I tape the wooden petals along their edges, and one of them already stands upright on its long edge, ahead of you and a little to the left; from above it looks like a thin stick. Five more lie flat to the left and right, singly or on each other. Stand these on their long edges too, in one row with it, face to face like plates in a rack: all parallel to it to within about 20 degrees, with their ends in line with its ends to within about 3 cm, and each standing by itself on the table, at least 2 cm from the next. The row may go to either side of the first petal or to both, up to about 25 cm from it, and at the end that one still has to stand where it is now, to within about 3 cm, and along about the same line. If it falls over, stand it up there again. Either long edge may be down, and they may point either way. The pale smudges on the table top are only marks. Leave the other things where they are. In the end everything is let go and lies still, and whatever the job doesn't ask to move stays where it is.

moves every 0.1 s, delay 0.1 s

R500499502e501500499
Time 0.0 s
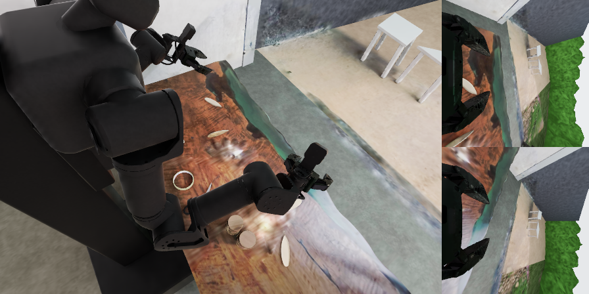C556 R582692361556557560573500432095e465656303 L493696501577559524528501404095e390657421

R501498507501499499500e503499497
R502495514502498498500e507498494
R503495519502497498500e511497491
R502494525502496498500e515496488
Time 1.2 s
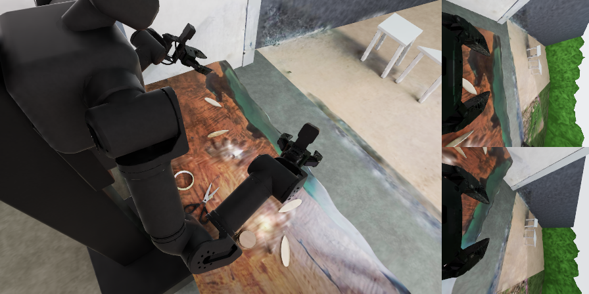C556 R578693386549553569577509437095e482648287 L493696501577559524528501404095e390657421

R485532488493503508500e523480479
R485537477491505510500e522479480
R486538468489506510500e521478481
R487537460487507510500e520477482
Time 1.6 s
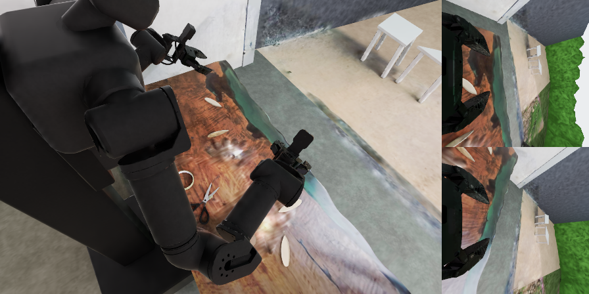C556 R571706380545566560571514431095e491640279 L493696501577559524528501404095e390657421

R488536454487508510500e518477483
R490533449486509508500e515477485
R491530446486509508500e513479486
R491524448487508507500e511480488
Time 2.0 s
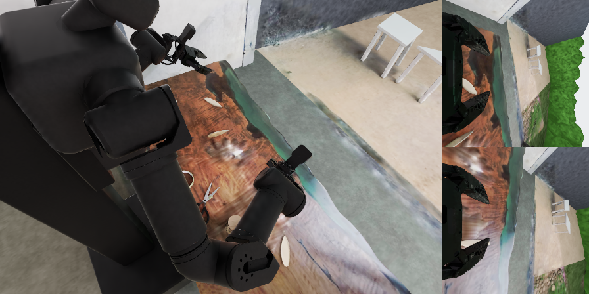C556 R565720362541581541559510420095e497631272 L493696501577559524528501404095e390657421

R494519451488508505500e509483490
R494514459490506504500e507486492
R496510468492505503500e505490495
R499505480495503502500e504494497
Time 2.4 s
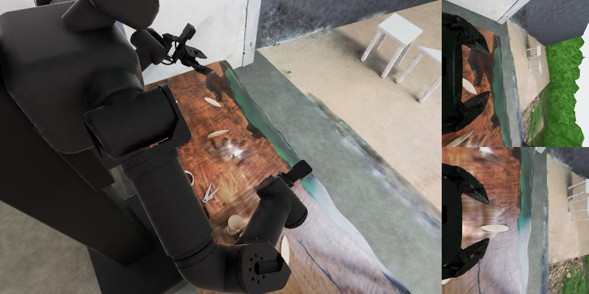C556 R562728344538590524550502413095e500625268 L493696501577559524528501404095e390657421

R500502492e502497499
R501500497
hold
hold
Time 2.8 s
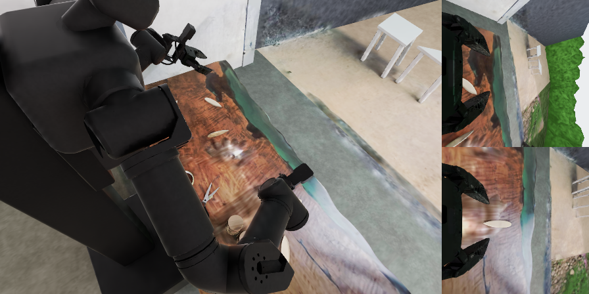C556 R562729341537591521549500413095e501624268 L493696501577559524528501404095e390657421

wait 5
R502508498500500500465 L500500500500500500460
R504516497500501500465 L500500500500500500460
R503519499500502500470 L500500500500500500460e489497510
R502516501501501500484 L500500500500500500460e485495513
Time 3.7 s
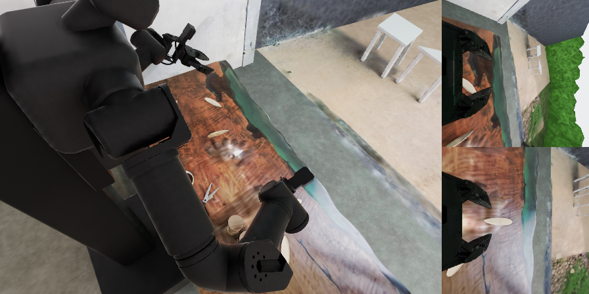C556 R563733339537591519548499412070e501625269 L493696501578558524528501404070e390657421

R501512502 L497501500501500501465
R501506502 L499501499500500501476
R500505503 L500501499500500500486
R500507503500501500500 L500500500500501500495e489496510
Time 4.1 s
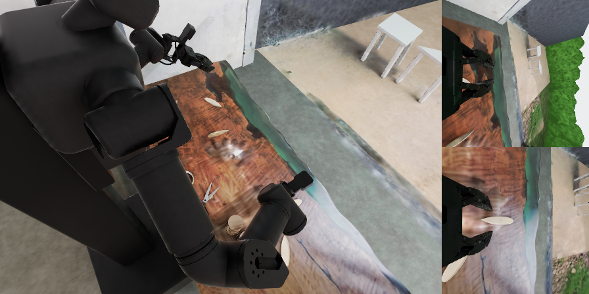C556 R564737339537591519547499412061e500628271 L493696501577559524529501404030e386656424

R499508503 L500500500e487495513
R499507504 L497502501
R500506503 L499502498
R499506503
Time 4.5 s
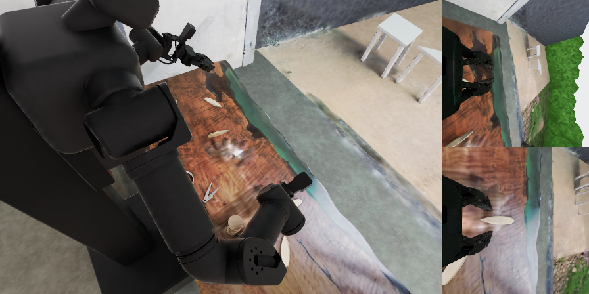C556 R564740339537591518547499411061e500629272 L493696501578559523528501404027e383654427

R500504503501500500460 Le492496507
R499502503501500500460 Le491496508
R500500503501500500466 L498501500
R499501501500500500484
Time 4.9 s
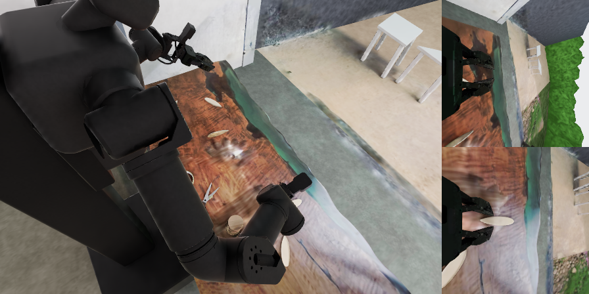C556 R564740340538591520547500411030e500630273 L493696501578559523528501404027e382654429

R499502499500500500492
R499502499500500500492
R499502499500500500492
R498502499
R498502499
R498502499
R498502499
R498502499
R498502499
R498502499
R498502499
R498502499
R498502499
R497493501501500501490 L504502491495500502500
R495485503502500502490 L507503481490500504500
R493481513504499503490 L514499473487501504500
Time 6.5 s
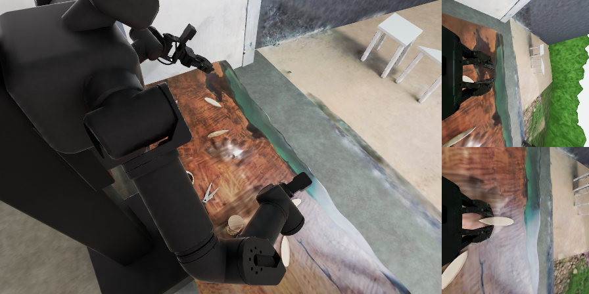C556 R563739340536591521546502411026e500629272 L492698498575563520528497404027e383654430

R489483521506499503490 L516498470485501504500
R486486526508499504490 L517498468485501504500
R485489526508499504490 L517498469485501504500
R485490527507499504490 L517498468485501504500e526500512
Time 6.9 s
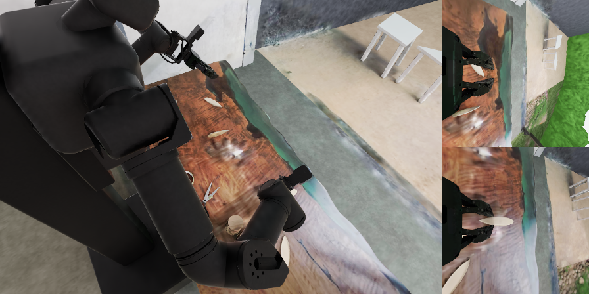C556 R558733348531590529547512413026e500627271 L496700485570571505529478407027e392655433

R483491529507499504490 L517498469486501504500e526499510
R483492531508499504490 L512499480491500503500
R484492531509500504490 L510498486494500501500
R484492531508500504490 L508500484493500502500
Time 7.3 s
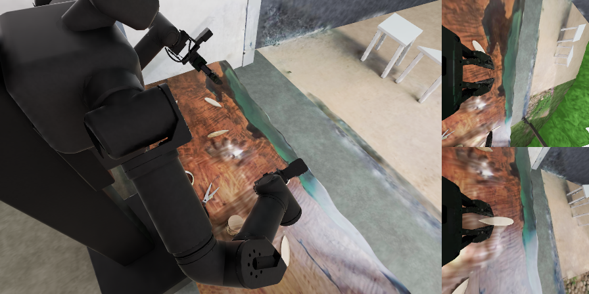C556 R552729359526589538547523415026e499629271 L501700474566575492530464411027e400655436

R482492530508499504490 L509500481492500503500
R482492531508499504490 L511499481493500502500
R483493531508499504490 L505501487493499503500
R483493532509499505490 L507502482491500504500
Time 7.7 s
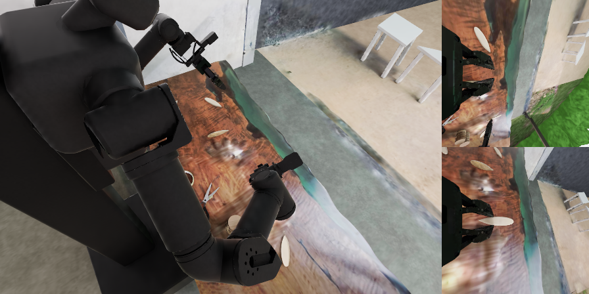C556 R546727370521586547546534418026e498632273 L505700465563576483530456415027e403653440

R483492531509500505490 L510503477490500504500
R484493530508500504490 L512503473490500504500
R483493531508499504490 L513503470490500504500
R482493531508499504490 L514503468490501503500
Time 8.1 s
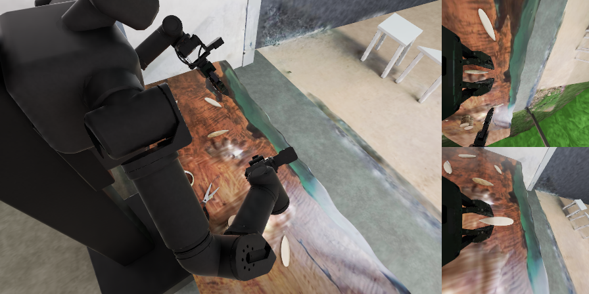C556 R539724382515581557544546423026e497635276 L508701454558577473533447422027e407652443

R483493530508500504490 L514503468491501503500
R483493531508500505490 L514503468491500503500
R483493531508499505490 L515503467491500503500
R484492531508499504490 L515504467492500502500e510500496
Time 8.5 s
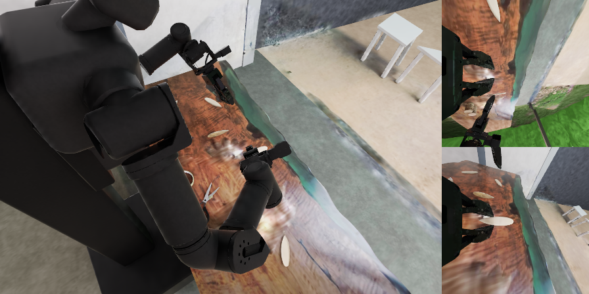C556 R533721393510575565542557429026e495639280 L513703441554575462536439429027e413652441

R483492530508499504490 L515504467493500502500e506500498
R489495519505500503490 L506505482497501502500
R491495516504500502490 L507504484497501501500
R491495518505500503490 L511504484497500501500
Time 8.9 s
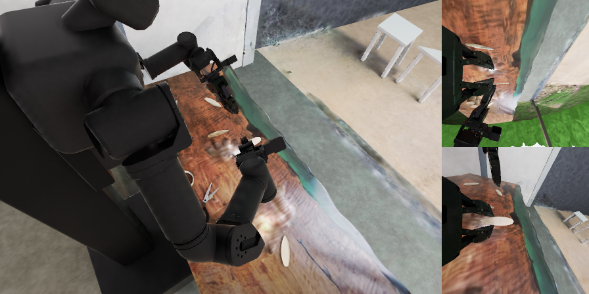C556 R527719402506570571540564434026e494642284 L517704430552573456537435434027e416652440

R489494520506500503490 L511505481496500501500e501497506
R494496513503500501490 L507502489e495496513
R495497510502500501490 L503507494
R495496510503500501490 L506507494
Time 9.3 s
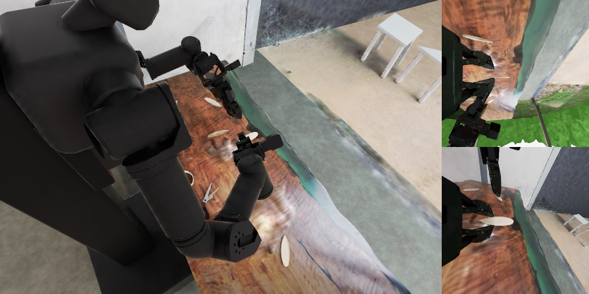C556 R524718408504566575538568438026e493643286 L520706424551572453538432437027e416652441

R494496511503500502490 L507506494499500501500
R495498509 L506504495e499494513
R496497508502500501490 L506503496e496494516
R496497508503499501490 L502507497
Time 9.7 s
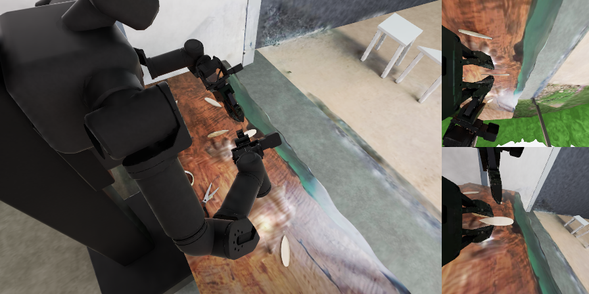C556 R523717411502564577537571440026e492644288 L522708422551572453539432438027e417651443

R496497508 L504505495499500500500
R496498507502500501490 L505503497
R497498505 L504501498e501497506
R499499503 L504499499e500497506
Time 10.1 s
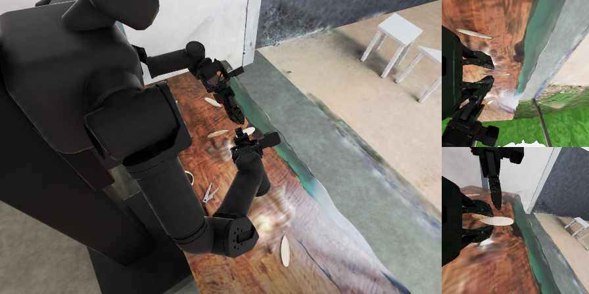C556 R521716413501562578536573442026e492645289 L523710420550572452539432438027e417650444

R499499502 L501500502
R499499502 L502499501
R499499502 L502499501
R499499503 L502499501
R499499503 L502499501
R499499502 L502499501
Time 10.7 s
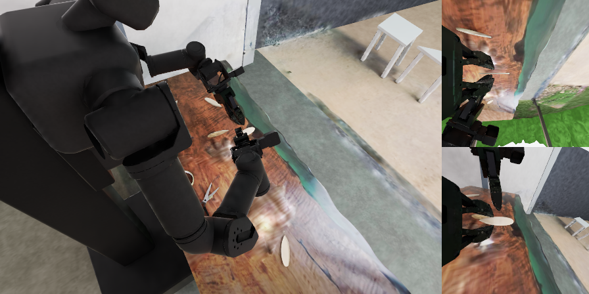C556 R521716413501562578536573442026e492645289 L523710420550572452539432438027e416650446

R500498502
R500498502
R500499502
R500499502
R500498502
R500498502 L503506497
R500498502 L505510494499500501500
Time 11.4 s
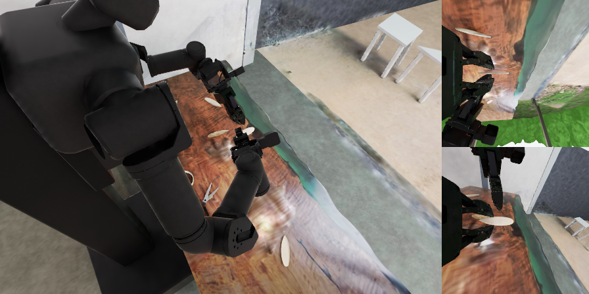C556 R521716413501562578536573442026e492645289 L523711420550572453539432438027e417650446

R500498502 L504510492
R500498502 L504507495
L502506496499500501500
L503505496499500501492
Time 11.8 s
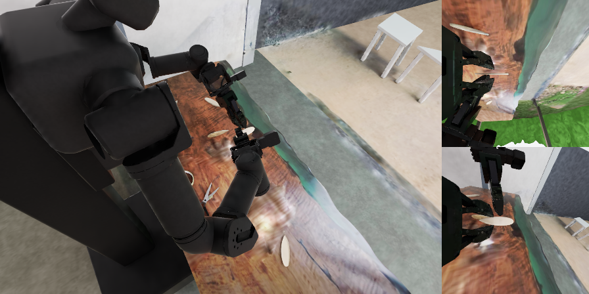C556 R521716414501562578536573442026e492645289 L525714418550572452540432439027e419649445

L504505496500500500492e502497505
L504504496500500500494e501497506
L501506497
L501503498500500500480
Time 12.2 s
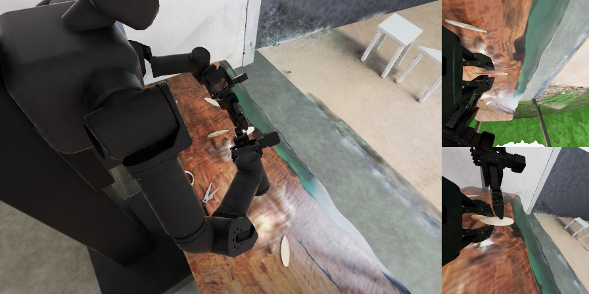C556 R521716414501562579536573442026e492645289 L526716417549572451540432439020e420649446

L500501499500500500481
L500500499500500500487
hold
hold
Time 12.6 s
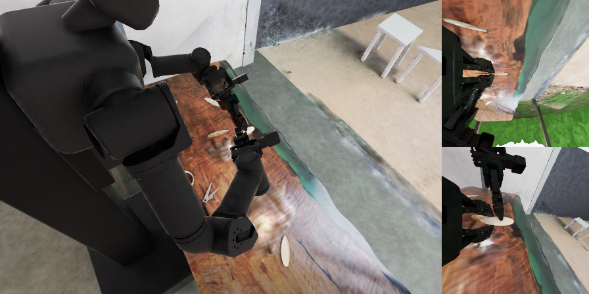C556 R521716414501562579536573442026e492645289 L527716416550572451540431439004e421649446

hold
R500500500500500500518
R500500500500500500518
R500495492500500499514
R500489484499499499506
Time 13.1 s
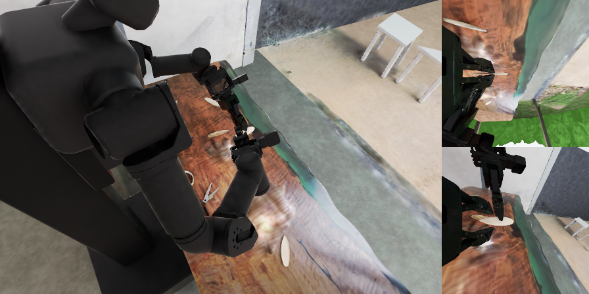C556 R521715414501561579536573443039e492644288 L527716416549572452540432439004e421649446

R504493471497496497500 L497501500501501501498
R508498464496494495500 L495502501503501502498
R511502461495494494518 L493502501505502502498
R511503462495493494518 L492502500505502502497e495498506
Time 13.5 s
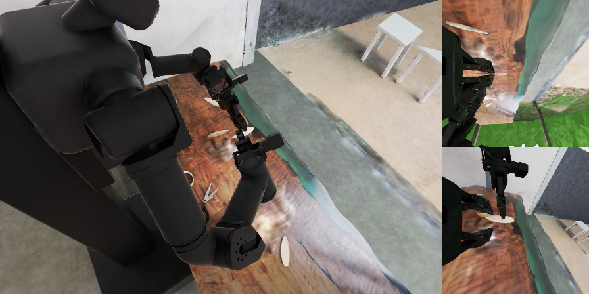C556 R523712404500563577543570443044e494639281 L526717417548575454541434436004e420649446

R511504463495493494513 L491502501505502502497e495498507
R512504463495494494505 L491503503506502503498
R510504462495493494500 L493500502506502502497
R510505462495493494500 L492501500506503502497
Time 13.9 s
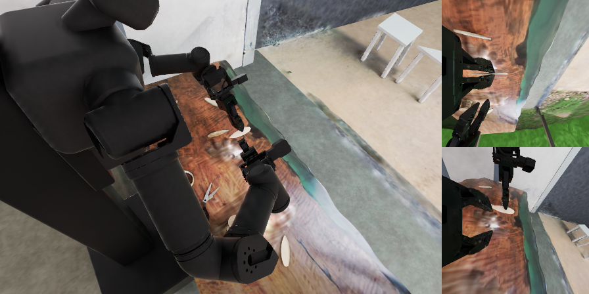C556 R527712390498567574554563444059e498632273 L522718418544580459541441430004e419648447

R512505462495494494500 L490502500505503503497
R511505462495494494500 L491501501505502503497
R511506462495493494500 L491501502505502503497
R511506463495493494500 L491501500505502502497
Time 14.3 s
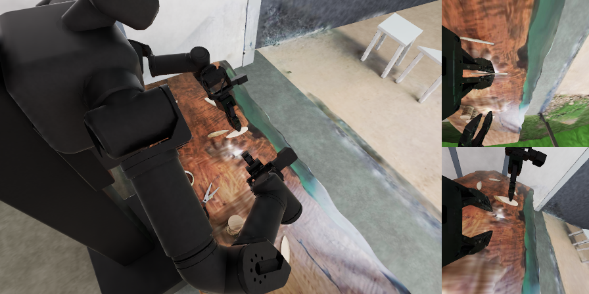C556 R531714376497572570564555447059e500623267 L519719418540585464541449425004e418649447

R512506463495494494500 L491502501506502502497
R511506462495494494500 L491502501506502503497e498498504
R511507462494494494500 L491501501505502503497e499498505
R511507462494494494500 L492501503506503502497
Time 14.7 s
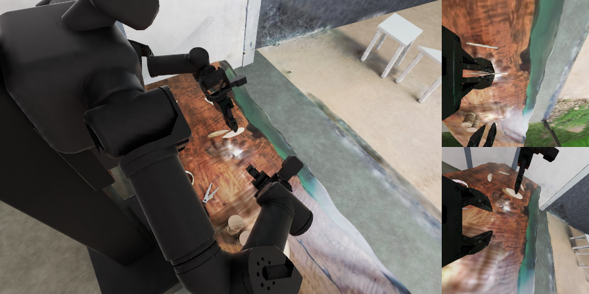C556 R535715363497576565574546451059e502615263 L515720418535589470541457420004e417649447

R510507463495493495500 L493500502506503502497
R510508461495493495500 L492501502506502503497
R511507462495494494500 L492501501505502503497
R510508461495494494500 L493501500505503502497
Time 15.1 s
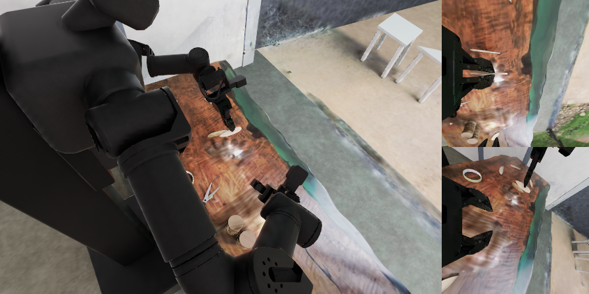C556 R539717350497579561582537456059e503608260 L512720420531592478540466415004e417649447

R510508461495494495500 L492501500505503502497
R510508461494494495500 L492501500505502503497
R511508462494494494500 L492502500505502503497
R510508462495494495500 L492502499505503502497
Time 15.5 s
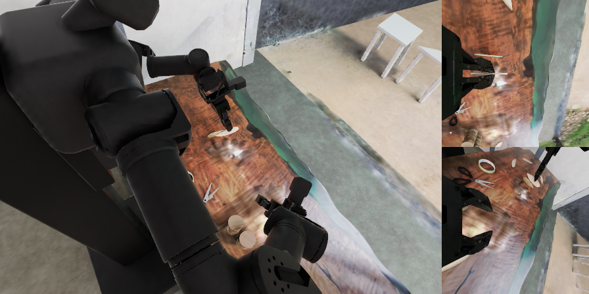C556 R544719336499583556589527462059e504602257 L509721421527595484539474412004e417649447

R509509461495494495500 L492503500506503502497
R510509461495494494500 L492504500506502503497
R510509462495493495500 L492504499505502503497
R510509461494494495500 L493504499505502503497
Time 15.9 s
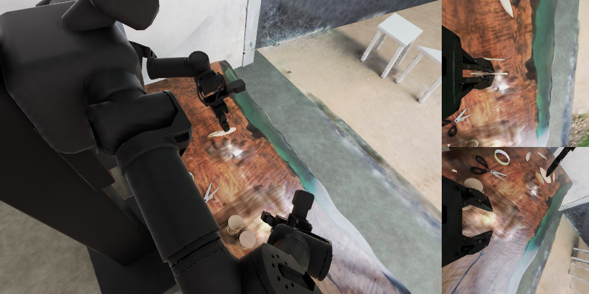C556 R548722322500586552594518470059e504599256 L506722421523597492537483409004e417649446

R511509463495494494500 L494505500505502503497e502498503
R510509463495494495500 L495506500505503502497e503497504
R506507475496497498500 L497504503504502501497
R506506480497497497500 L498503502503501501497
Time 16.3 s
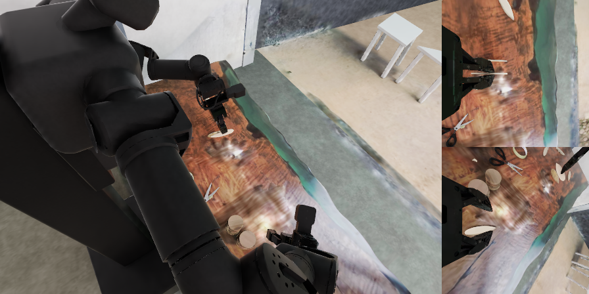C556 R552725309502588547597509478059e504598256 L503724421520598498534491407004e418649446

R506507479498496496500 L498504503504501502497
R505508478497497497500 L499504501504501502497
R502506485 L500502501
R502506490499499499500 L500502501e503496507
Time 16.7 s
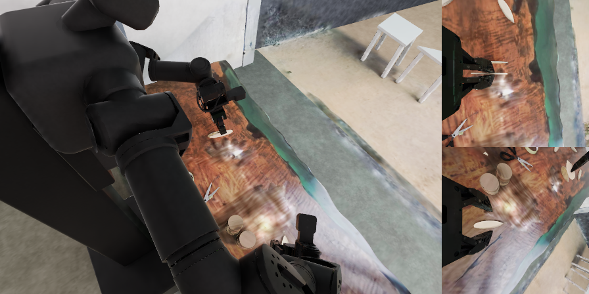C556 R554727302504590544598504482059e503599256 L502725421517598502533496406004e419649445

R502507490499498499500 L500503502501500501497e503495508
R501507491498498499500 L500503503502501501497
R503506493 L501502502
R503505493499499498500 L501502501502501500497
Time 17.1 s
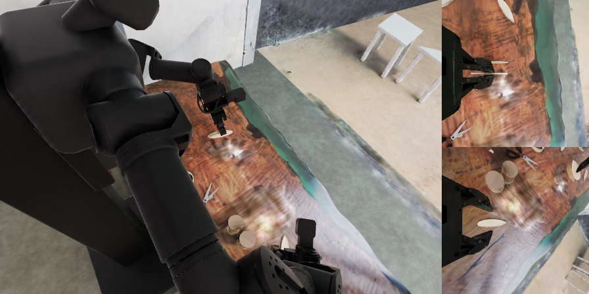C556 R555729299504590543599502485059e503601256 L502727421517599503533498406004e420648446

R502505493 L501502501
R501506492499499499500 L500501500
R500506493 L500501501501500501497
R501503497 Le503496506
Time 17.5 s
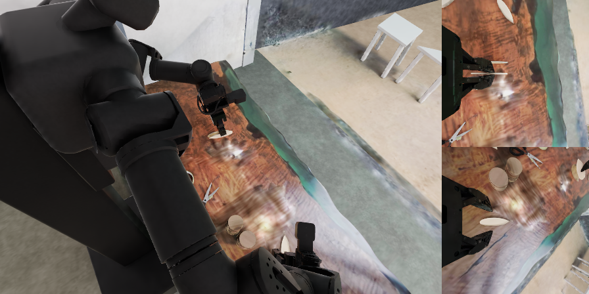C556 R556731297505591542599500487059e502603256 L502727421516599505532500405004e421648446

R501501498 Le503496506
L501500504
L501500502
L500500502
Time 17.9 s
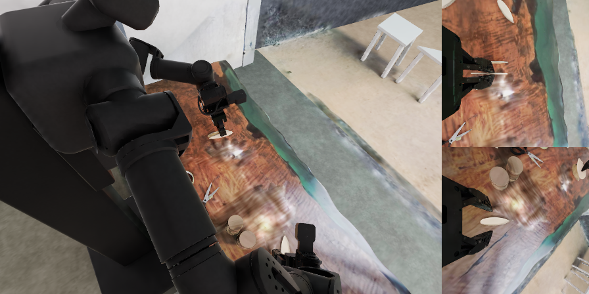C556 R556732296505591542599500487059e502604257 L502727421516599505532500405004e421648447

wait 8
R500510499500499499500 L495504497500498500497
R500518499 L491507494
R499515501 L491507493499498500497
R501511502 L494509496
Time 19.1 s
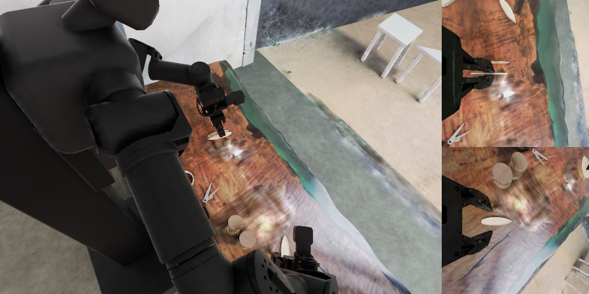C556 R556736295505591541599500488059e501608258 L501729420516599506534500406004e420648447

R502510501 L497512497
R500509502 L496511498
R501505502 L497510498
R501503501 L499509498
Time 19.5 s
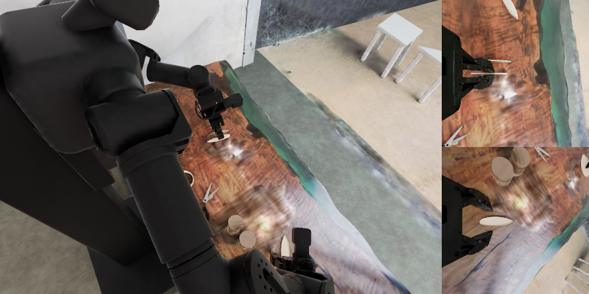C556 R556740296506591542599500488059e500613259 L500733420516598506535500406004e419649446

R500503500 L499508498
R500503500 L499507498
R500502500500500500462 L499507499
R500501501500500500462 L499507498
